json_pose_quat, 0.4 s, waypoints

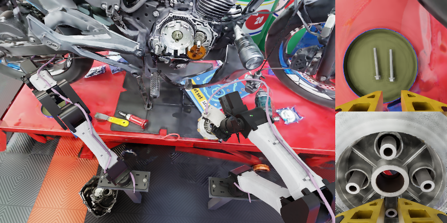R 190 -138 163, 36 17 -92, 79 -58 20, 11. L 337 635 110, 30 37 -88, 78 -62 0, 16. Camera -197 41 856, 55 3 -84, 8 -100 1
{"right": {"position": [0.190, -0.138, 0.163], "rotation": [0.009, 0.865, 0.460, 0.203], "gripper": 0.011}, "left": {"position": [0.337, 0.635, 0.110], "rotation": [0.108, -0.872, -0.423, -0.222], "gripper": 0.016}}

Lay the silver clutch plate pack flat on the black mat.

{"right": {"position": [0.263, -0.119, 0.094], "rotation": [0.010, 0.884, 0.460, 0.087], "gripper": 0.000}, "left": {"gripper": 0.017}}
